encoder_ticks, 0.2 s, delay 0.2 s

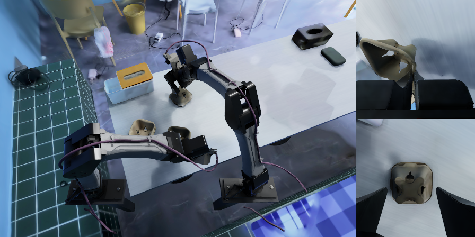R joints 29 130 112 -37 -8 -13, 474 -31 88, 43 39 -82, 69 -72 2, 86. L joints -77 102 70 -42 -22 27, 155 -12 78, 42 -16 -89, -88 15 -44, 1. Camera -142 -7 858, 49 -2 -87, -1 -100 1
2375,3529,3319,1622,1960,1902,86,1173,3213,2847,1571,1800,2357,1

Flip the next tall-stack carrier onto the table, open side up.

2372,3544,3286,1639,1960,1922,87,1168,3233,2797,1624,1788,2357,0
